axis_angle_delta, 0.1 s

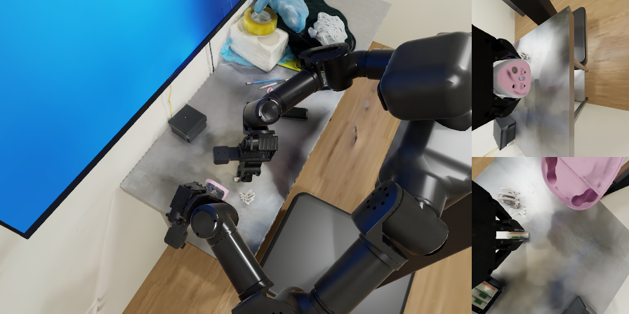R 414 119 19, 19 14 -97, 62 -78 1, 14. L 443 260 90, -1 -51 -86, 100 0 -1, 77. Camera 174 574 1059, 25 -43 -87, -87 -50 0

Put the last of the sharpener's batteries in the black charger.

right position: 0.1 -0.1 2.8; rotation: 0.14 -0.27 0.95 1.5; gripper: 0.0
left position: 0.0 0.0 0.0; rotation: -0.54 0.63 0.56 0.1; gripper: 6.3
